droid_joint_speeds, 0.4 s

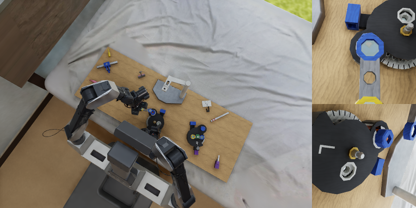R joints 65 126 -39 -38 -55 -68, 253 -49 119, 73 -1 -68, 64 36 68, 38. L joints -33 117 -63 11 0 41, 306 113 109, 6 -23 -97, -95 -31 1, 25. Camera 148 -81 1229, 20 11 -97, 49 -87 0

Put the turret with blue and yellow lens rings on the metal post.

[-0.01, 0.00, 0.00, 0.00, 0.00, -0.01, 0.61, -0.36, 0.03, -0.03, 0.02, 0.12, -0.09, 1.00]
